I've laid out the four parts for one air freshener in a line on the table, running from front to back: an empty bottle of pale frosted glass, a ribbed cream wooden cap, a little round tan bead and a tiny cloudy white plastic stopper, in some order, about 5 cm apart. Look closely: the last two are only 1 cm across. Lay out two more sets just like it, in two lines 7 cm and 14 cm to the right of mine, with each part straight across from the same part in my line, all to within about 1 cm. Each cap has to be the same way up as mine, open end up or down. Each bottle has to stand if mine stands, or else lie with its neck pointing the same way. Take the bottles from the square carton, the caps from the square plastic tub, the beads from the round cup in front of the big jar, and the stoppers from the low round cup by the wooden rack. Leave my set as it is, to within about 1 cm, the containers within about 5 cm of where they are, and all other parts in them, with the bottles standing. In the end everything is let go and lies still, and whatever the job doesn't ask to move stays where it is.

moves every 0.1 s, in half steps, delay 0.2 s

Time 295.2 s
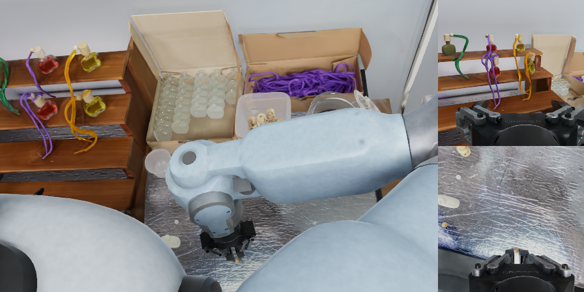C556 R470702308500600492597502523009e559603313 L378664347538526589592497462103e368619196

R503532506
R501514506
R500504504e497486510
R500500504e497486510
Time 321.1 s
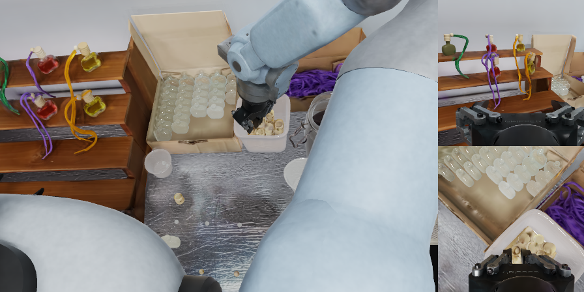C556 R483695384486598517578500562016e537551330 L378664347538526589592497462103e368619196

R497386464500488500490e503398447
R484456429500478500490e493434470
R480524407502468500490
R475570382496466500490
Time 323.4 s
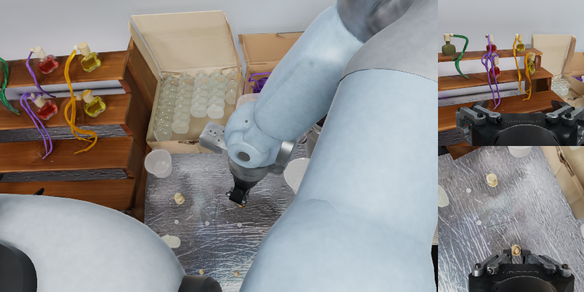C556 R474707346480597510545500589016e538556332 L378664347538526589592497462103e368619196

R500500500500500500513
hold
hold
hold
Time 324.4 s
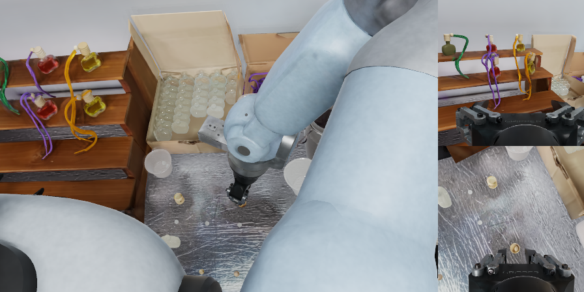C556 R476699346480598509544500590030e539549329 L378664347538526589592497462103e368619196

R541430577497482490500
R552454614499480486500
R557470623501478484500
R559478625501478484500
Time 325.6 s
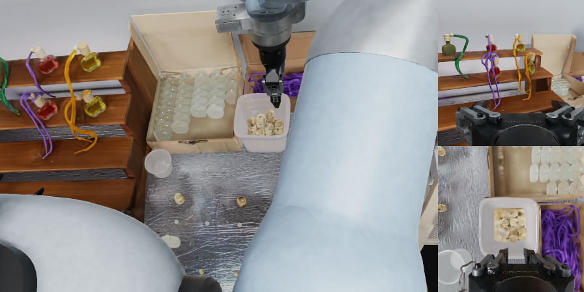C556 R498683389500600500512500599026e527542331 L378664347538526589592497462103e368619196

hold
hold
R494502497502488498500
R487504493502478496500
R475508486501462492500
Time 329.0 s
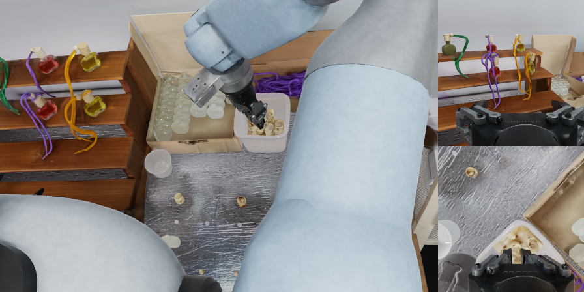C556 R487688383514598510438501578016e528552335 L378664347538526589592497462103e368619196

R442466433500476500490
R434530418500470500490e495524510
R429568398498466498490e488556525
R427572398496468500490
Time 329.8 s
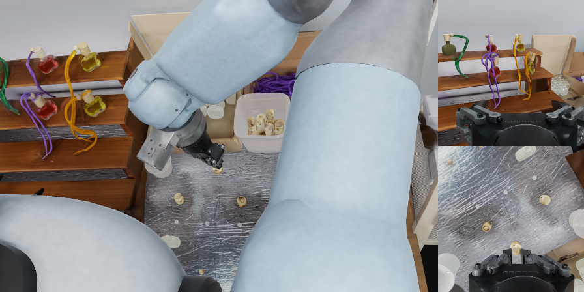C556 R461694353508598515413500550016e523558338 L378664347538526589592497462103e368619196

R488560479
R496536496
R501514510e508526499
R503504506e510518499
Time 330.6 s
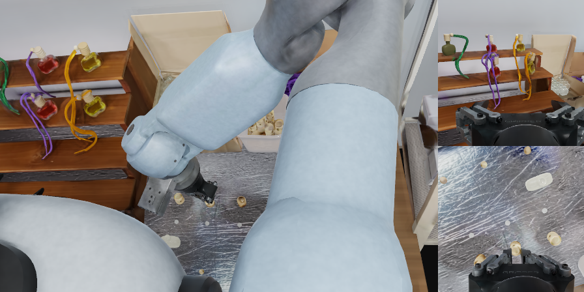C556 R458707347507599515410500544016e521573340 L378664347538526589592497462103e368619196

R502498504
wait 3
R500500502500500500514
R500500502500500500511
R500500502500500500508
hold
hold
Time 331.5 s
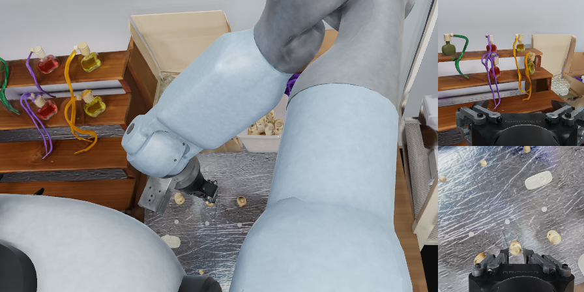C556 R458707348507598516410500545025e521573340 L378664347538526589592497462103e368619196

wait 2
R500492498498510500500
R500486498498518500500
R496474502496532504495
R496468502494544505495e543530488
R497470516497552506500e547538486
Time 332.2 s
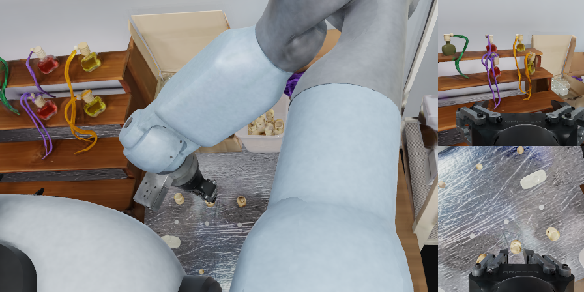C556 R458704347509599512417500556024e523574340 L378664347538526589592497462103e368619196

R494478519495554509500
R499484532497554508500
R505482552501552506500
R514484563502554504500
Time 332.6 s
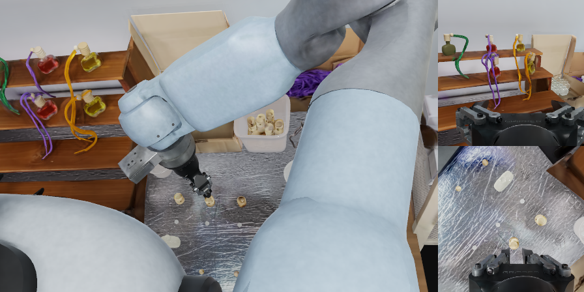C556 R456699349506600503445500584021e526572338 L378664347538526589592497462103e368619196

R512488561502554504500e470446499
R511490555500552504500
R509488555501552506500
R509490553503554506500e482468498
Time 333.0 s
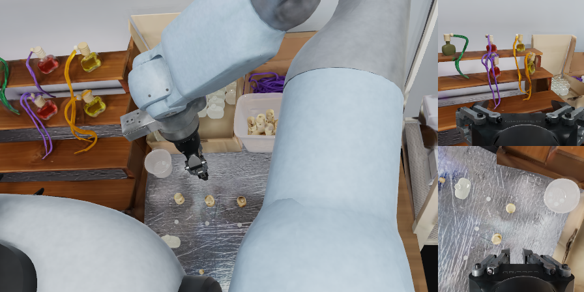C556 R457696360502600500483500599021e519559339 L378664347538526589592497462103e368619196

R509490551503552506500e480470498
R509490551505552506500
R509490553505554506500
R506490548503552506500e496488498
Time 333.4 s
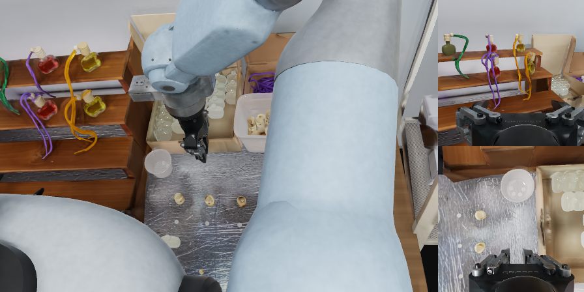C556 R458694370497600502523499597021e517554338 L378664347538526589592497462103e368619196

R508490549505552506500e496490498
R509488551506552503500
R508490547507552505500
R504490546507552505500
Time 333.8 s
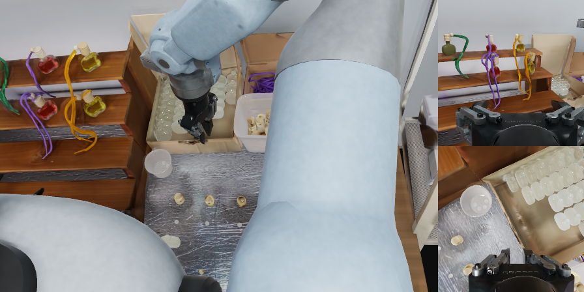C556 R459691380493600506560499580021e518553338 L378664347538526589592497462103e368619196

R504492544507552505500
R500492544507552505500
R504492544506554503500
R504492544508552501500
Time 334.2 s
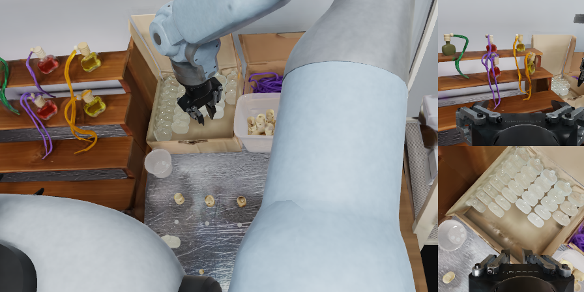C556 R460689389493599514586499550021e520555338 L378664347538526589592497462103e368619196

R500492544508552501500e522548504
R500494540506548503500e533564505
R497496534505548506500
R497496528504536504500
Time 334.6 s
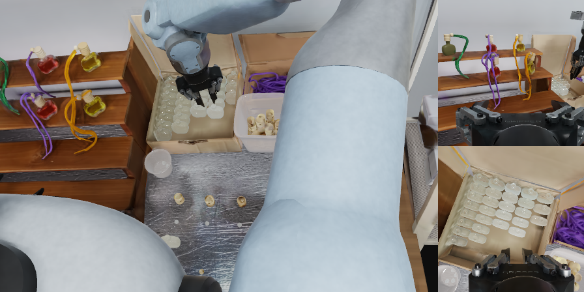C556 R461687399499598521599498514021e522560339 L378664347538526589592497462103e368619196

R496496520504524502500e514548501
R501502508502512500500e520544500
R494506497
R498502496
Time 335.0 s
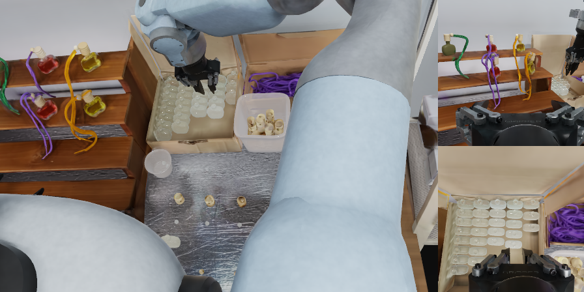C556 R461686403502597524600500494021e524567339 L378664347538526589592497462103e368619196

hold
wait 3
R500524502
R502548504
R503566506e506580499
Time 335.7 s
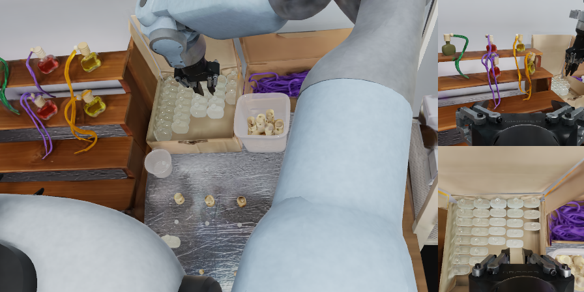C556 R461687404501597525600500494021e525572339 L378664347538526589592497462103e368619196

R503566510e508594495
R498552504
R500534504
R497514506e504534496
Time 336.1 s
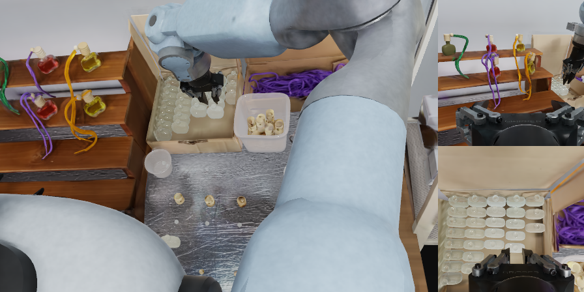C556 R462699405502597524600500494021e525583339 L378664347538526589592497462103e368619196

R496506500e506528495
R498504496498500502486
R500500500500500500486
R500500500500500500491
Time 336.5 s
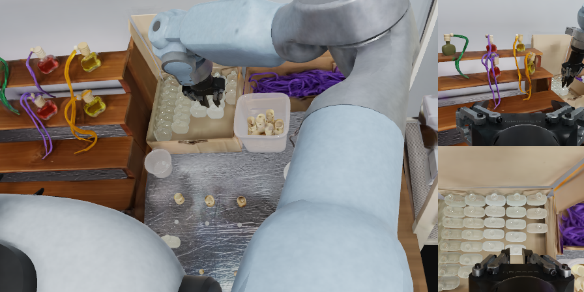C556 R461700406502597524600500494016e525588338 L378664347538526589592497462103e368619196

hold
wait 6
R500480496
R499460494
R501420494e535492489
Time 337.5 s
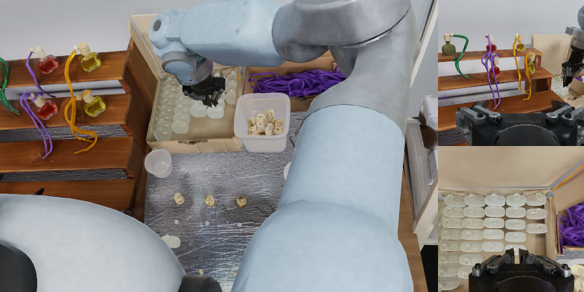C556 R461700405502597524600500494009e527587338 L378664347538526589592497462103e368619196

R501396490e543492486
R490410451
R486430415
R488476387e548512478
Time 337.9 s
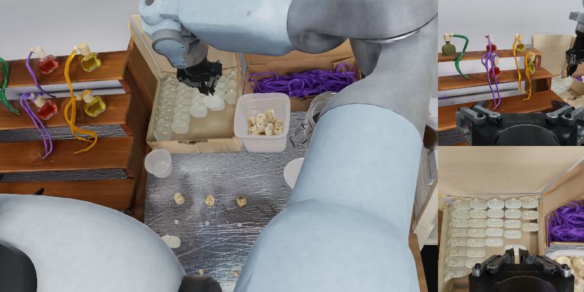C556 R461683401502597524600500493009e533586336 L378664347538526589592497462103e368619196

R485510379e540536476
R486536365
R486532369498494500500
R490532370
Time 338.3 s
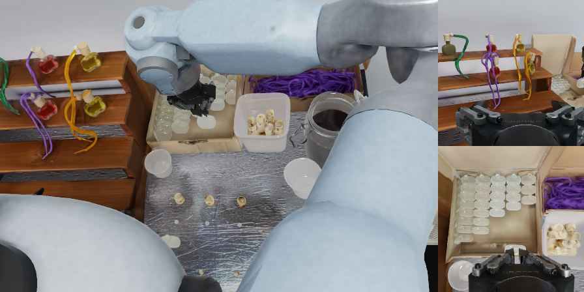C556 R459682378502597525600500493009e541587332 L378664347538526589592497462103e368619196

R490534370
R492534368
R492532370
R492532368
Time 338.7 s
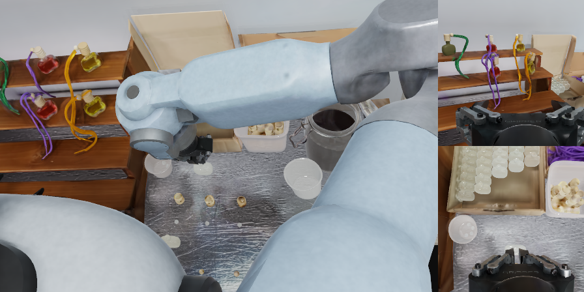C556 R457688354502597525600500494009e542593330 L378664347538526589592497462103e368619196

R490532368e471512513
R492536390e464502519
R497538422
R503534462
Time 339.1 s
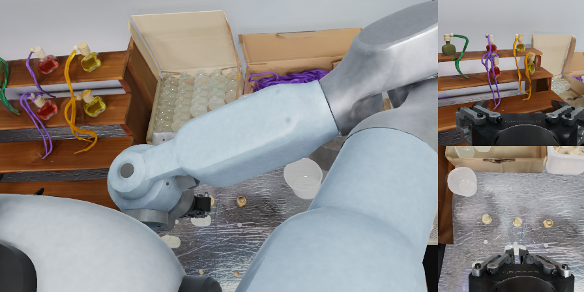C556 R455695329501597524600500495009e539597331 L378664347538526589592497462103e368619196

R504530482e481490512
R502516500e485480511
R505504508
R504500504
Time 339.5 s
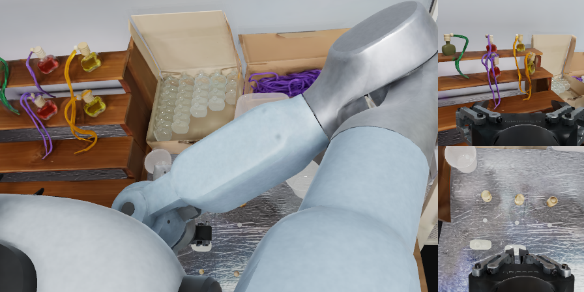C556 R455701324501597524600500495009e535598332 L378664347538526589592497462103e368619196

R502500504
R502500504
hold
hold
hold
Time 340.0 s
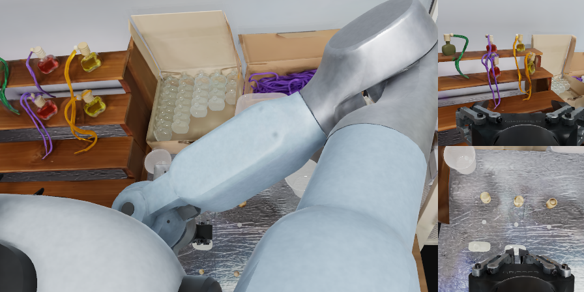C556 R455701324501597524600500495009e534597333 L378664347538526589592497462103e368619196

R500500500500498500511
R500500500500498500511
R500500500500500500509
hold
hold
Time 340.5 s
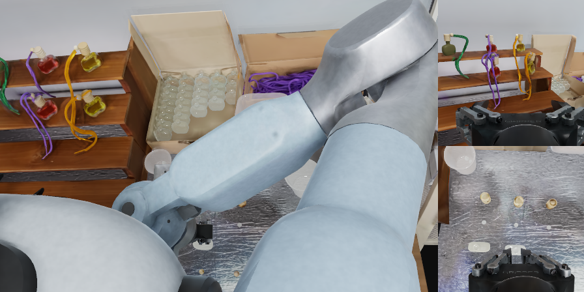C556 R455701324501597524600500496019e534597333 L378664347538526589592497462103e368619196

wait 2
R500480498
R500458498
R494454545
R492462587e512444505
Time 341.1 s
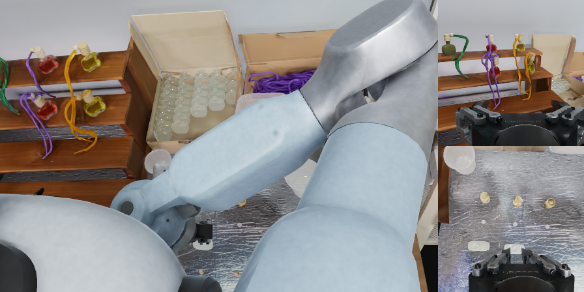C556 R455697324502597524600499495019e535594333 L378664347538526589592497462103e368619196

R493474625e512450503
R494482637
R496486637
R496486637
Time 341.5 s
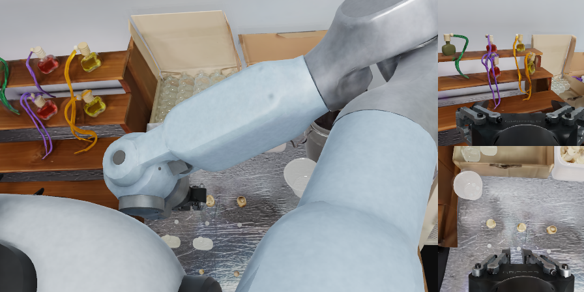C556 R453692344501597523600500497019e536587334 L378664347538526589592497462103e368619196

R494486639e492512503
R494486637e486524503
R494490631500506502500
R494490631
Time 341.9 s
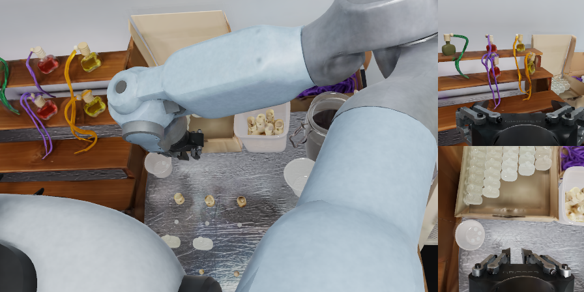C556 R452689371501597524600499497019e534586335 L378664347538526589592497462103e368619196

R495488629
R495486627e455530512
R497488603e461536508
R499498574
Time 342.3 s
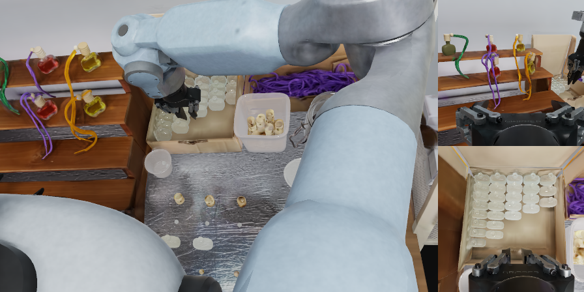C556 R451686396501597525600500496019e528588337 L378664347538526589592497462103e368619196

R499500538
R501500514
hold
hold
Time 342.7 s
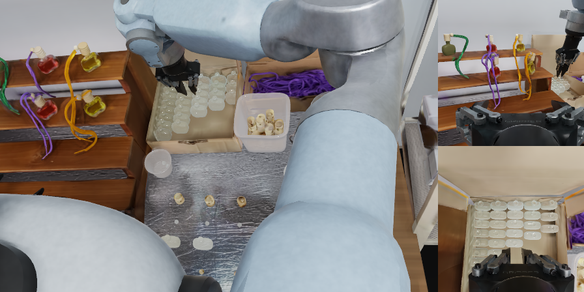C556 R451686405501597524600500494019e523592338 L378664347538526589592497462103e368619196

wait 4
R500522502
R501546506
R505564506
R507566509
R507550507e483538493
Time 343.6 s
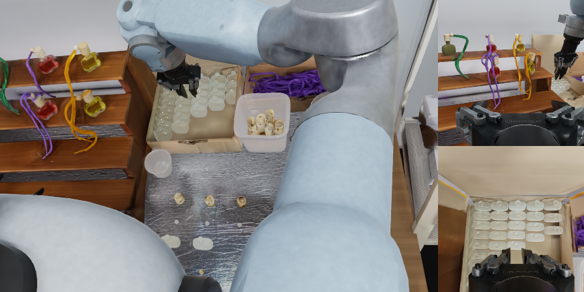C556 R450693407501597525600501495019e521595338 L378664347538526589592497462103e368619196

R507536505e490532495
R500516502
R500504500
R500500500500502500487
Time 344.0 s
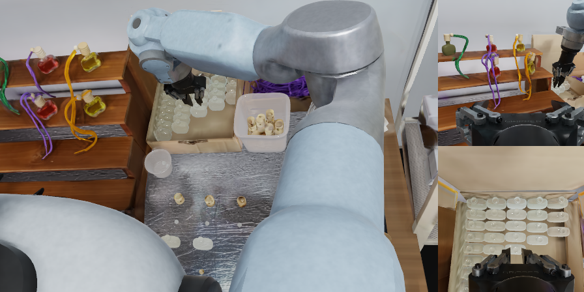C556 R451701408501597524600500495019e519600337 L378664347538526589592497462103e368619196

R500500500500502500487
R500500500500500500492
hold
hold
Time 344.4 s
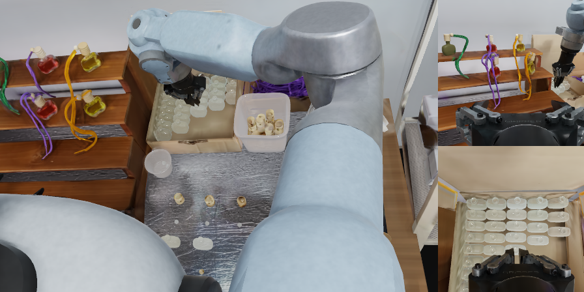C556 R451700408501597524600500494009e519600337 L378664347538526589592497462103e368619196

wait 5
R500478496
R499456494
R497414492
R497386486
R505404449
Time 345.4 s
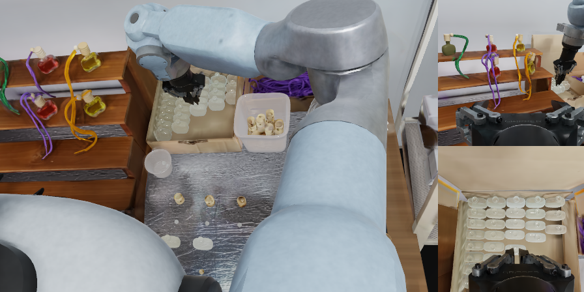C556 R451693406502597523600499494009e523597337 L378664347538526589592497462103e368619196

R514434410
R523486377
R521512374
R526530367
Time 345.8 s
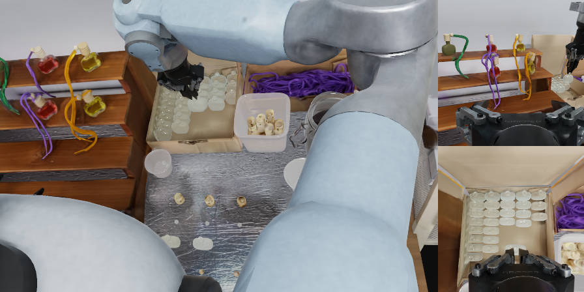C556 R455679392502597525600500493009e534591334 L378664347538526589592497462103e368619196

R526532363
R526530365
R528532365
R528530365498496500500
